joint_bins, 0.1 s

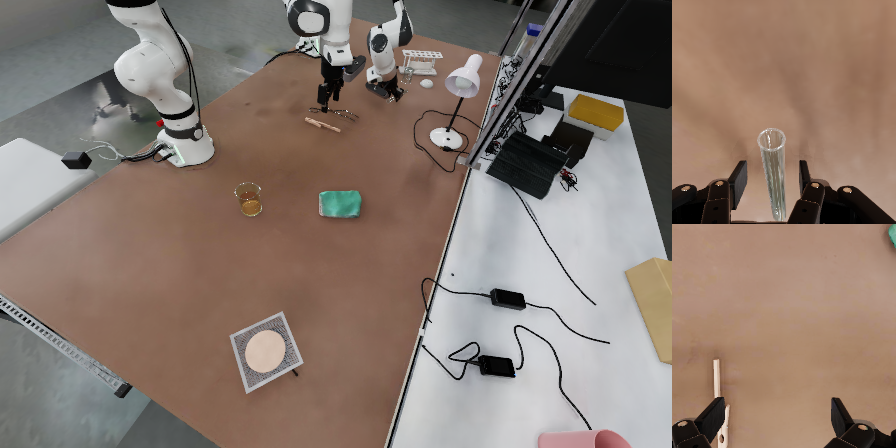R joints 9 1 24 -129 0 130 35, 435 -241 190, 0 0 -100, -2 -100 0, 89. L joints -37 40 -1 -101 41 122 44, 552 262 19, 19 53 -83, -95 33 0, 49. Camera 825 -1092 760, -20 55 -81, 90 43 7

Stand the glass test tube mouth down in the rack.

128 128 128 128 128 128 128 254 139 120 124 120 119 138 139 138
